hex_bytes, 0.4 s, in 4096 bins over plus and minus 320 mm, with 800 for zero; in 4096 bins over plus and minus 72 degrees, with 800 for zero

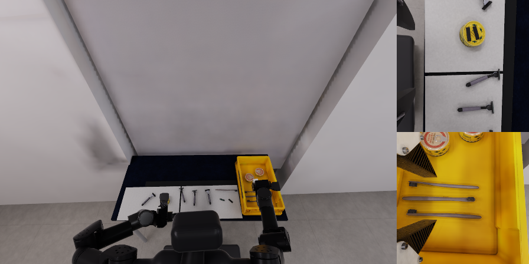R 393 1337 592, 15 96 23, 4 22 -97, 82. L -233 1233 423, 0 91 41, 100 0 1, 82. Camera 1398, -3 73 69, 100 4 0

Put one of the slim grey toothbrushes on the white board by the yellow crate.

7F381880D7EB7F4809001800800800800800800000
